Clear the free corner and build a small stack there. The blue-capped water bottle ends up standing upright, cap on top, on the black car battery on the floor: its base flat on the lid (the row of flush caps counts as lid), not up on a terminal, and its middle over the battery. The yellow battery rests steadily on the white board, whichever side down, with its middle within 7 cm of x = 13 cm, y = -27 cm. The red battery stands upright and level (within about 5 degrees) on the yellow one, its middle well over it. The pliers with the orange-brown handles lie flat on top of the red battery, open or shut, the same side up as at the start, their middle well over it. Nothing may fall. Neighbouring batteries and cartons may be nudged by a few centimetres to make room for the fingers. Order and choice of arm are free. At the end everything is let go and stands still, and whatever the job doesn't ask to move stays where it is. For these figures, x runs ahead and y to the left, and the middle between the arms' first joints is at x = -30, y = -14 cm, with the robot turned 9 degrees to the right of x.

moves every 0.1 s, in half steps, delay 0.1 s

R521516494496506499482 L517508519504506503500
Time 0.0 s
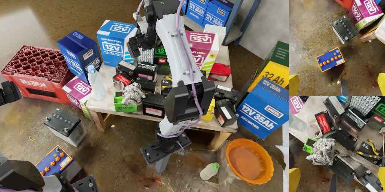C555 R502620386480589541590500544094 L387619327479589541588499547094

R543532490493512497482 L533518539507510503500
R560546483489516496491 L547524555513514506500
R564544482491518496500 L547516564519514510500
R563542481493516497500 L542508567524512513500
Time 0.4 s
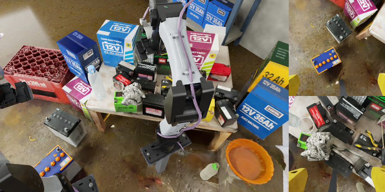C555 R509626385485592536593501537077 L394625332484589542592498539094

R562542483494516497500 L540506570526510513500
R562544485493514497500 L539508572526510511500
R562544485493514497500 L537508574526510511500
R562544485493514497500 L537506576529510509500
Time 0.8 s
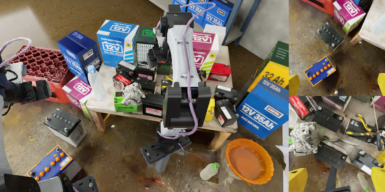C555 R521634381491595531597501525077 L403630341486585550596499529094

R562544485493514497500 L539504576529510509500
R562542485493514497500 L541502577529510507500
R564544485492514499500 L540500579531510508500
R564546485492514499500 L540502581529510507500
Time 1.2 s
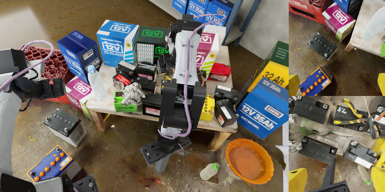C555 R531642378495597525599502514077 L412635351489581558598499519094

R564550485490514498500 L542506581529510505500
R564552485488514498500 L543508583528512505500
R565554488486514499500 L543510583528512503500
R566554486486514499500 L543510583528512503500
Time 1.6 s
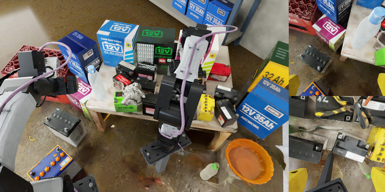C555 R542650375498598519600502502077 L421639361494575566600499510094

R566554486486514499500 L545508584528512503500
R564554483488514500500 L545508586528512501500
R566554482488514500500 L547508586528512501500
R566556482486514501500 L543512585526512501481
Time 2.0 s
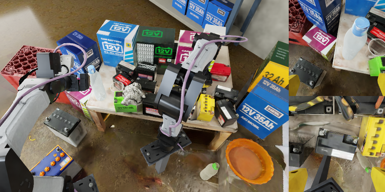C555 R553659373499599512600502491077 L429644372500569572600500501094

R566556484486514501500 L543514585526512501480
R562558483485514503500 L534516582522508500489
R558558482487512502500 L529518575520506500500
R539542487491508502500 L518506554516502499500
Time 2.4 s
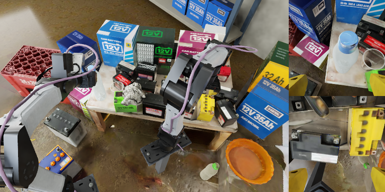C555 R564667370499600505598502480077 L435650382504565576600500495075

R530540489493504503500 L509490536516500499500
R526538491493504503500 L502478523514500499500
R525540488493504503500 L499478516512498500500
R519536487493502503500 L500482512510498500500
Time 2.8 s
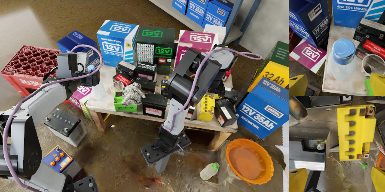C555 R570673369499600502597502476077 L437652386505563578600500494075

R512530490 L500484512508500500500
R510528492 L498488510506500499500
R506528491 L499492506
R504526491495500505500 L501494504
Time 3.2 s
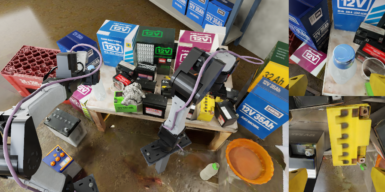C555 R573677368500600502597501474077 L437651388505560580600500494075

R504524491495500505500
R503524493495500505500
R502524490
R498518491
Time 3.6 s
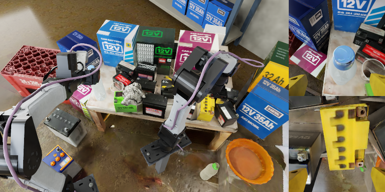C555 R575680368499600501596501474077 L437650388505560580600500494075

R496514491
R494510491
R494508491495498505500
R492508490495498505500
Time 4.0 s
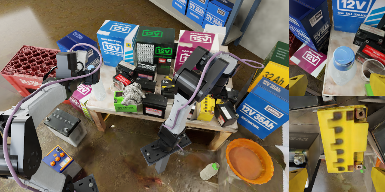C555 R576681368500600501596501474077 L437650388505559580600500494075

R492508490495498505500
R492508490 L500504498
R493506493 L500504498
R495502495 L500504498
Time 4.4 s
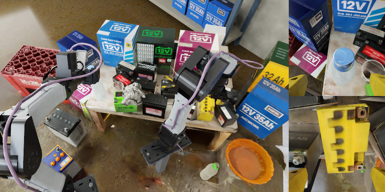C555 R575682368499600500597501474077 L437650388505559580600500494075

R496500497 L500504498
L498504498
hold
L498504498
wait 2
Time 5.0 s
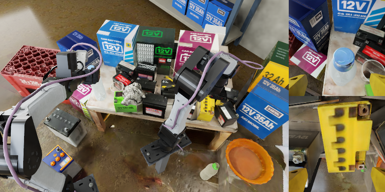C555 R575682367498600500597502475077 L437650388505559580600500494075

hold
hold
R501514492500496500485 L503506505500500502487
R503528486500492500485 L504510511500500502487
R503536486500492498492 L505512517500500500493
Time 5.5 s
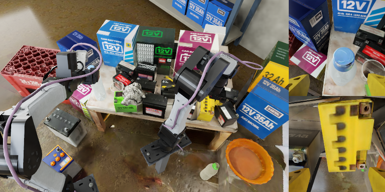C555 R574683366497600499597503475067 L437650388505560580600500494066

R507534493503492496500 L506508523
R511528504505494495500 L509498528
R515524509505496495500 L510490532508500500500
R514522511505496495500 L509486530508500500500
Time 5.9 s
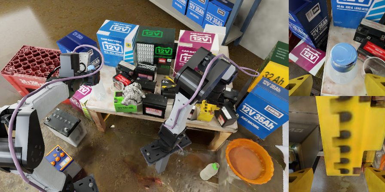C555 R574688364496600498598503478062 L438655390505563578600500493063

R511522508505498495500 L505486527508500501500
R507526507 L501486525508500501500
R501528504 L501486525508500501500
R497524504 L503488525508500501500
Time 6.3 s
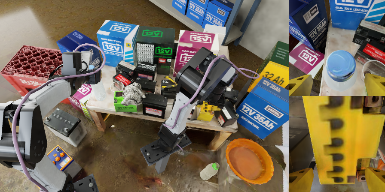C555 R576691364499600500598501478062 L439656392506563578600500493063

R493518503 L503488525508500501500
R492512500 L503488525508500501500
R494508501 L502488523508500501500
R496508501 L502488523508500501500
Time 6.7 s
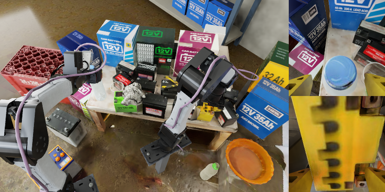C555 R577692364500600499597500478062 L439657394506563578600500493063

R498508502 L502488521508500501500
R500506502 L502488523508500501500
R500506502 L502488523508500501500
R500504502 L501486518508500501500
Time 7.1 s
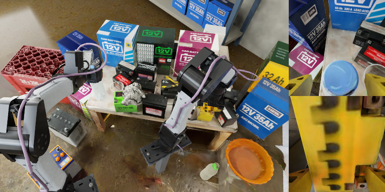C555 R577693364500600499598500479062 L439658396506563578600500493063

L501484514508500501500
L502484513508500501500
L502484513508500501500
L502484513508500501500
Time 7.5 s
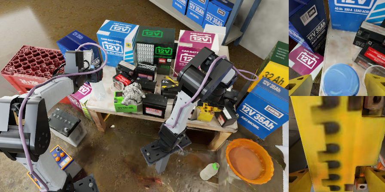C555 R577693364500600499598500479062 L440658397506562578600500493063

L500486510508500501500
L499490508
L497494504
hold
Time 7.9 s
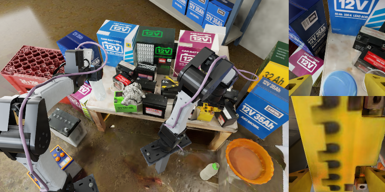C555 R577693364499600500598501479062 L440657398506560580600500493063

hold
hold
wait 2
R495502503500500502460 L500502500498500500460
R493502505500500502460 L500502498498500500460
